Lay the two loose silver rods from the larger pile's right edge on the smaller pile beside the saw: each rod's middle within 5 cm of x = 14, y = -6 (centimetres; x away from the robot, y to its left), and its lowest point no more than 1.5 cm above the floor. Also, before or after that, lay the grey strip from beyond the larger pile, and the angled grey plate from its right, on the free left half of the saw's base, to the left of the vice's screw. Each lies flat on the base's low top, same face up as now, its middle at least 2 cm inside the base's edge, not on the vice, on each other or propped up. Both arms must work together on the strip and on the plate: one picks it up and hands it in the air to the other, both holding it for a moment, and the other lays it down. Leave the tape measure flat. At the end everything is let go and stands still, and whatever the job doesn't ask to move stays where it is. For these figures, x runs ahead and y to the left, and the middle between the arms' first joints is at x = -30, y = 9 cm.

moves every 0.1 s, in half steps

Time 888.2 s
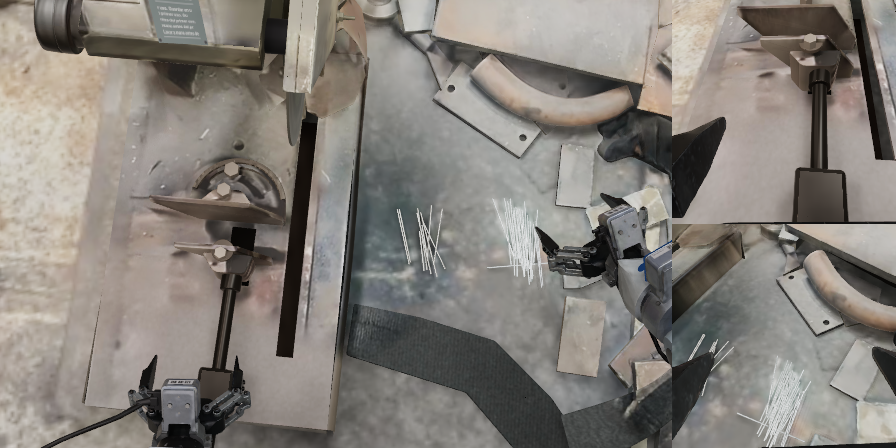C574 R579808343464559572589499545102e627740204 L456804294501557582600500499101e451731146

R501528494491508495460
R502558488479516491460
R493596479465526490460
R495620477455534486460
R489632474451536488460e501532601
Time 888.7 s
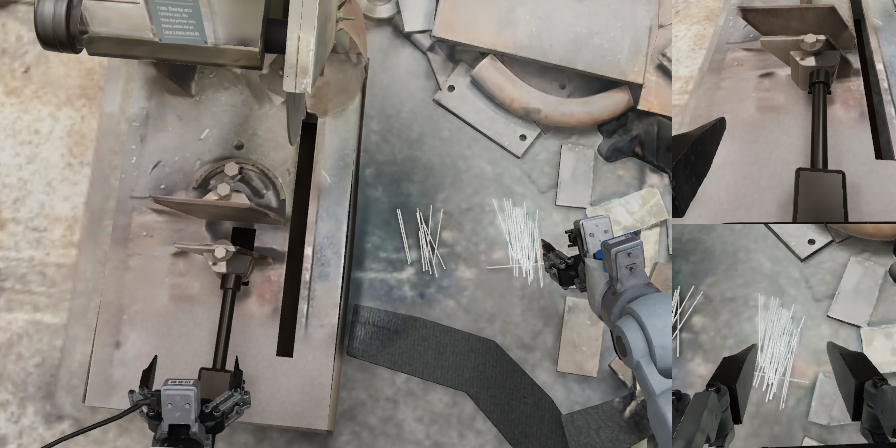C574 R579830337485580557597501524041e619748210 L456804294501557582600500499101e451731146

R491632479451538492467e563494659
R507620477455528488482e554488650
R509606475461522491493e515500617
R507552493481510494500
R503514504
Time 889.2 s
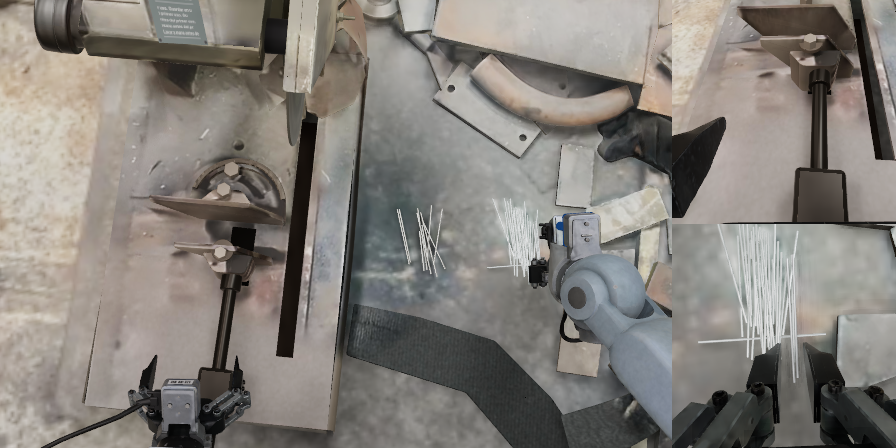C574 R580851333499594535600500504016e625748235 L456804294501557582600500499101e451731146

hold
hold
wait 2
R502508502
R501518506
R504530513500498500500e512488536
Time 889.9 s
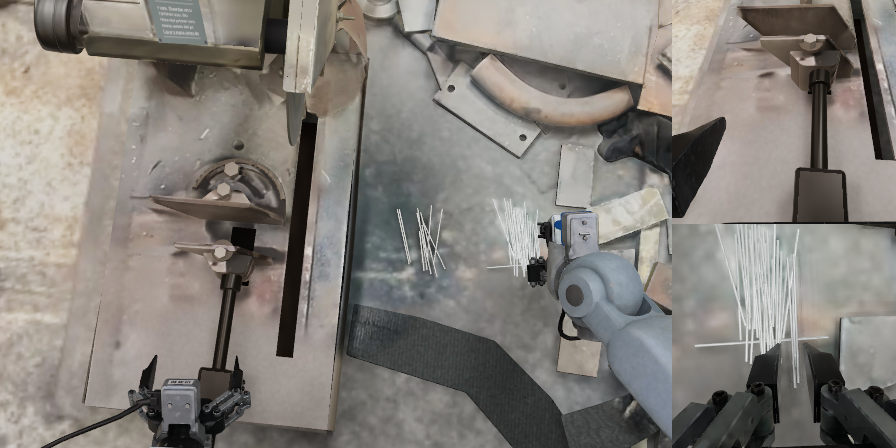C574 R579854334498594534600501504016e624749236 L456804294501557582600500499101e451731146

R504536517e516486546
R510530515
R503524510
R501516506e511488528
R501510504e516482532
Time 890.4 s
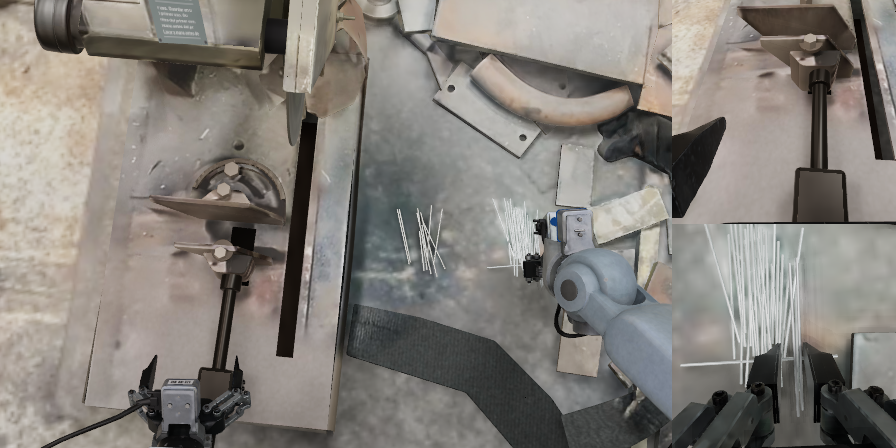C574 R579859337497594535600501505016e626747244 L456804294501557582600500499101e451731146

R506506501500498498485
R504506499500498498485
R502506496500500500492
R497504496e515482522
R499504494e515482522
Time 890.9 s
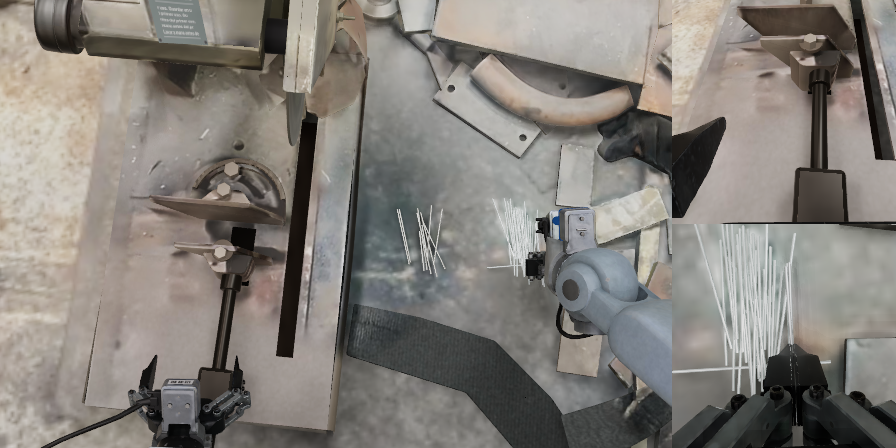C574 R580860338498594535600500505002e629744248 L456804294501557582600500499101e451731146

R497504494
R497504494
R497504494
R497504494
R497504494
R497504494
R497504494
R493488493
R487474494
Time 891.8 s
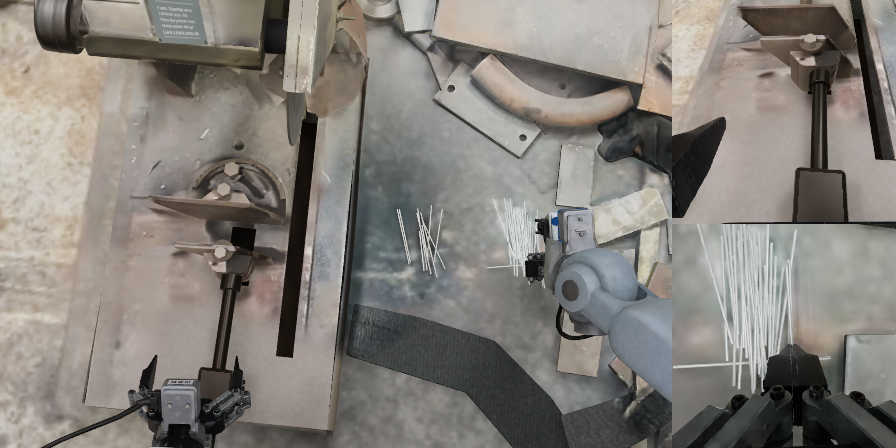C574 R580859337498594535600500505001e629743250 L456804294501557582600500499101e451731146

R450460500500496500500
R419454506e488504529
R376468507501496504500e464520542
R364486509502492502500
R358500504500492502500
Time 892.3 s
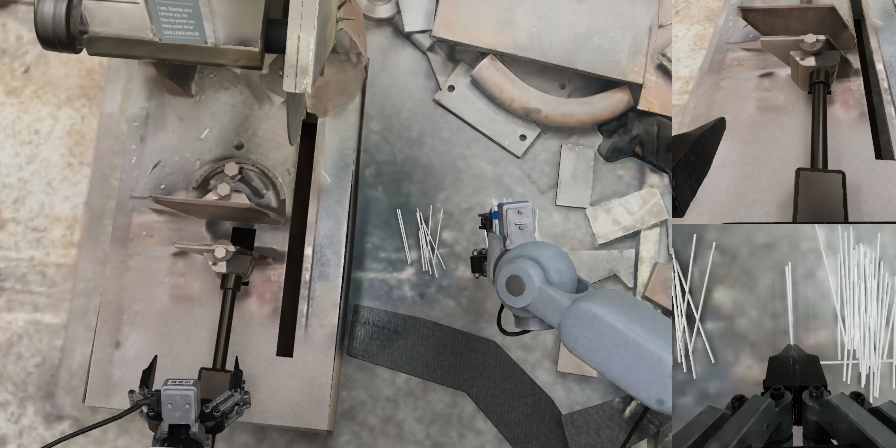C574 R559852337497594534600500508001e623747255 L456804294501557582600500499101e451731146

R370504506
R402520506e436526540
R427538505500496500500e448514542
R471536504
R490524503
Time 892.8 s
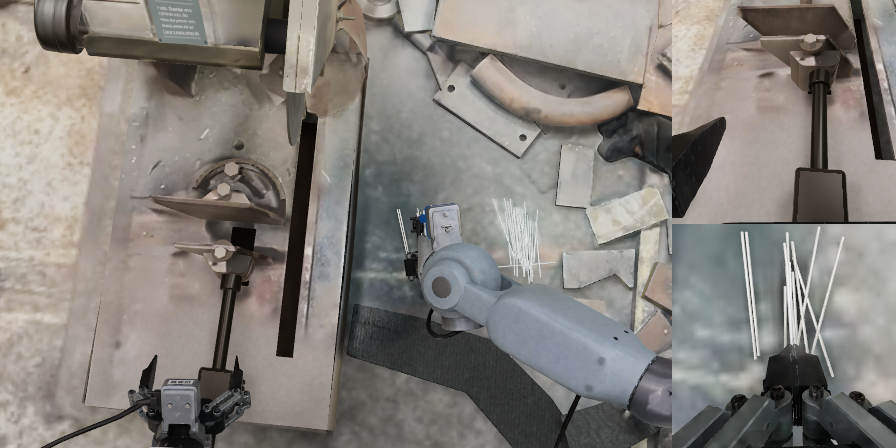C574 R536858338496594534599500511001e607754263 L456804294501557582600500499101e451731146

R504512502
R500504502e506490519
R499500504502500500514e509486523
R503498504502500498514
R504500501500500498511
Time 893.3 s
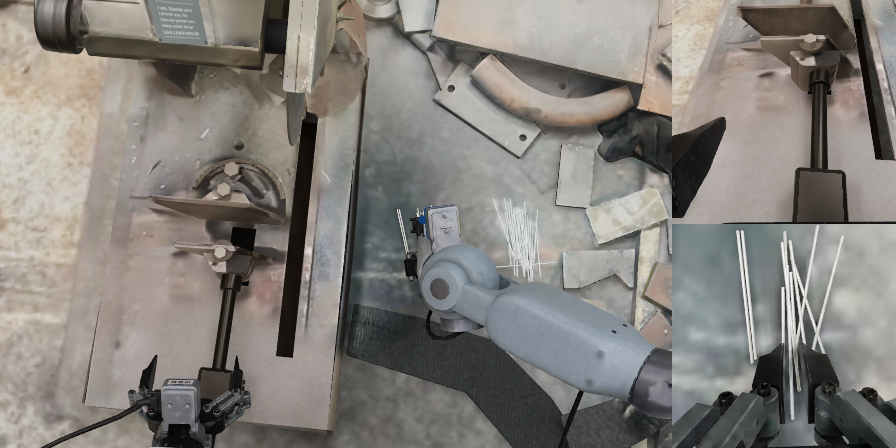C574 R536859338496594534599500511012e608753265 L456804294501557582600500499101e451731146

hold
hold
hold
R508482503
R513464506500502500500
R551448525502508502540
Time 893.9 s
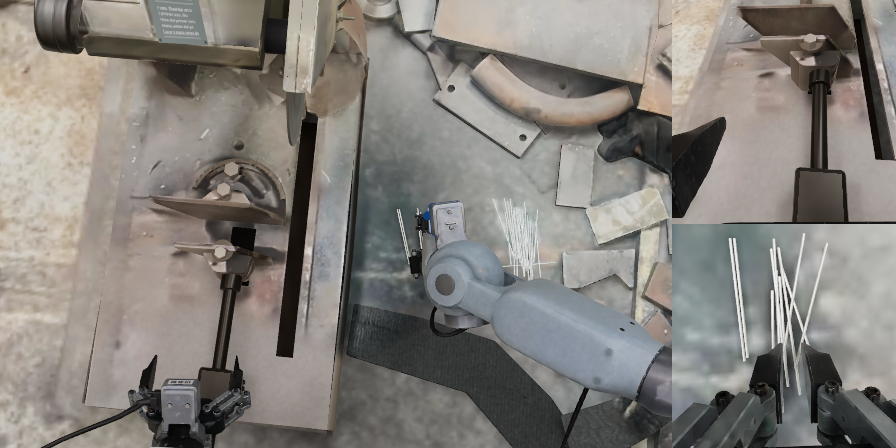C574 R539855339497594534600500510019e611751266 L456804294501557582600500499101e451731146

R586444537502512502540
R621446550502516500540e574446505
R621450550502518500527e572442507
R626466556502516498516
R626482556502516500507
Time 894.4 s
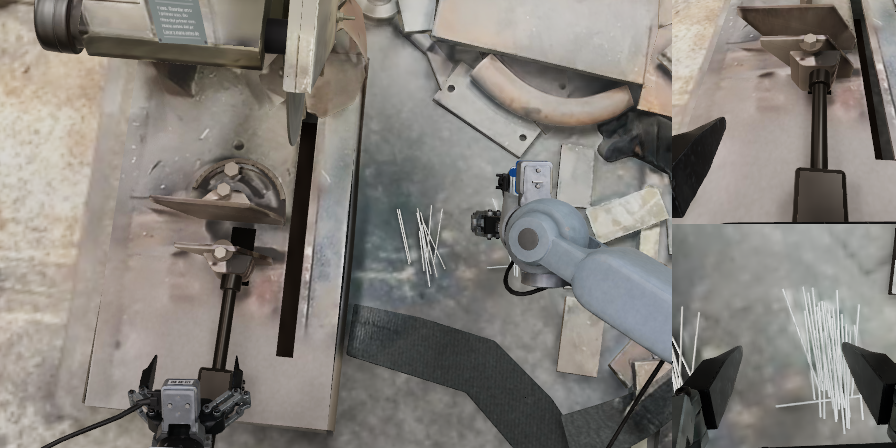C574 R567845350501594534600500496070e626740266 L456804294501557582600500499101e451731146

R634500553500518500500
R640510554500520498500
R613510545500516498500
R590508534500512498500
R544504518500506500500
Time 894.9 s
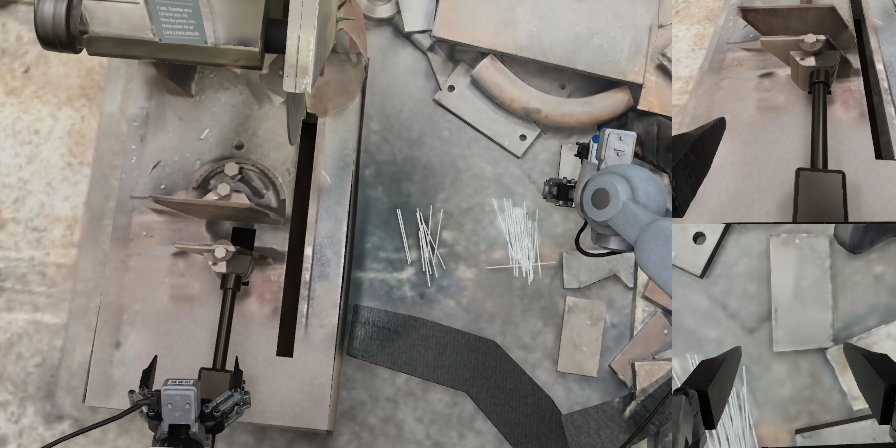C574 R594847360506594534599500484070e632734266 L456804294501557582600500499101e451731146

R519500506e507488507
Re505490507
R502498502
hold
hold
R501510506
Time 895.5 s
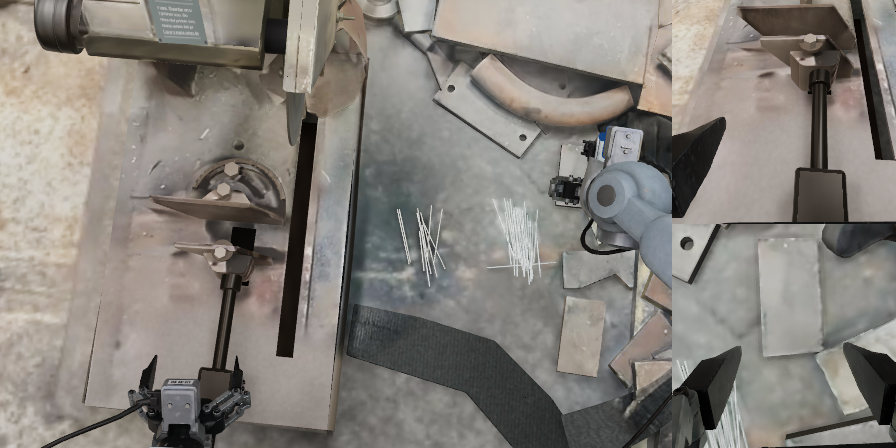C574 R595847361506594533599500483070e632733268 L456804294501557582600500499101e451731146

R503522510
R508540515
R510552519500498498500
R510548517
R510538513e481504524
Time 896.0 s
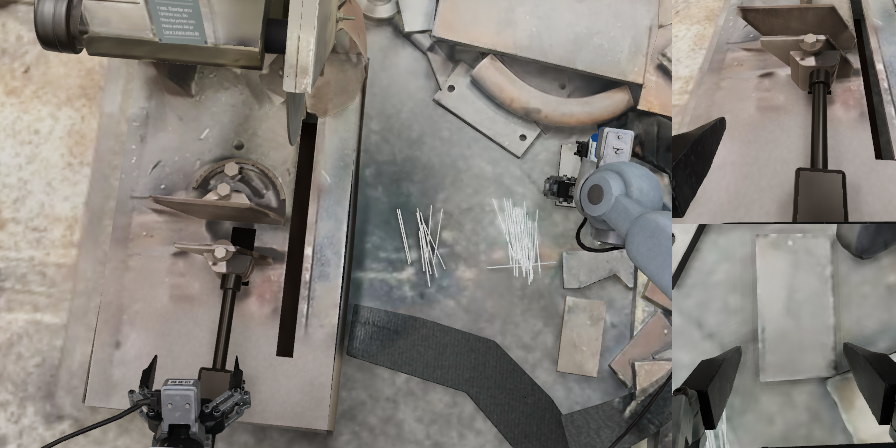C574 R595857364505594534599500484070e626737271 L456804294501557582600500499101e451731146

R509522509e492496519
R507514507
R501508504500500500460
R502502502502500500460
R500500498502500500460
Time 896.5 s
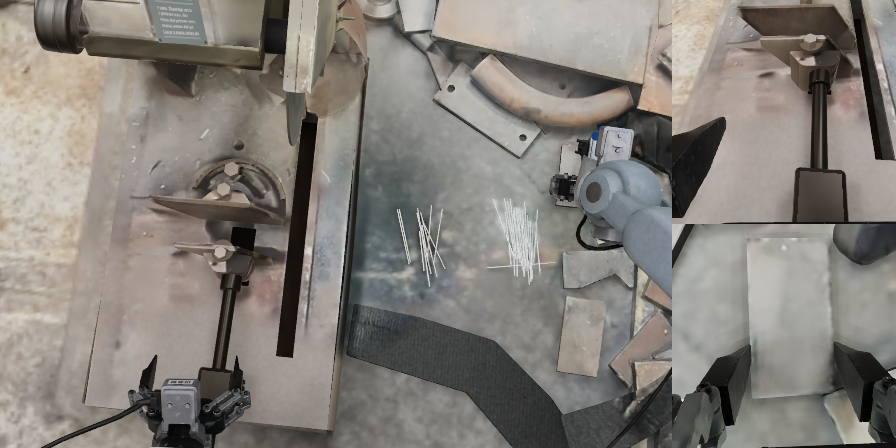C574 R596859366506594534599500484055e625736274 L456804294501557582600500499101e451731146

R498500498500500500460
R498500498500500500460e505490507
R498500498500500500460e505490507
hold
hold
